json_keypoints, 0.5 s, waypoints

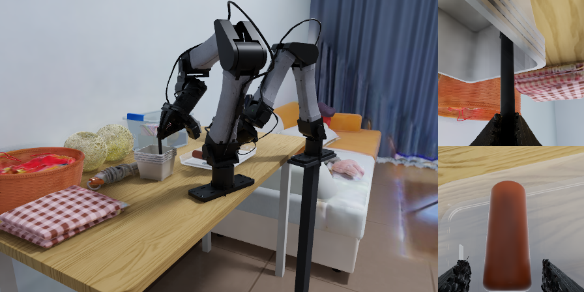R 208 104 28, 78 24 -58, 17 -97 -17, 49. L 178 312 141, 10 67 -74, -99 11 -4, 11. Camera -598 780 349, 72 -64 -26, -67 -75 0
{"right": {"points": [113.8, 75.7, 96.9, 201.6, 137.7, 33.4, 213.5, 70.4, 21.9]}, "left": {"points": [165.9, 231.8, 229.1, 162.9, 313.4, 139.9, 193.5, 310.1, 141.2]}}

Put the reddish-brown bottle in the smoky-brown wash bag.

{"right": {"points": [118.9, 75.1, 96.4, 203.4, 139.8, 30.8, 216.3, 72.5, 18.1]}, "left": {"points": [164.2, 232.6, 225.4, 166.8, 316.3, 138.8, 186.6, 313.9, 139.5]}}
